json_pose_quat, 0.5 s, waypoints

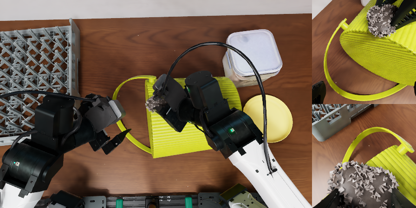R 274 -35 268, 41 62 -67, 81 -58 -4, 44. L 235 81 290, 47 -62 -63, -84 -53 -10, 91. Camera 66 -15 885, 32 -1 -95, -3 -100 0
{"right": {"position": [0.274, -0.035, 0.268], "rotation": [0.200, -0.816, -0.412, -0.353], "gripper": 0.044}, "left": {"position": [0.235, 0.081, 0.290], "rotation": [0.164, 0.781, -0.454, 0.397], "gripper": 0.091}}

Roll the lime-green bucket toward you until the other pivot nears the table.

{"right": {"position": [0.273, -0.034, 0.264], "rotation": [0.201, -0.821, -0.410, -0.344], "gripper": 0.037}, "left": {"position": [0.235, 0.080, 0.290]}}
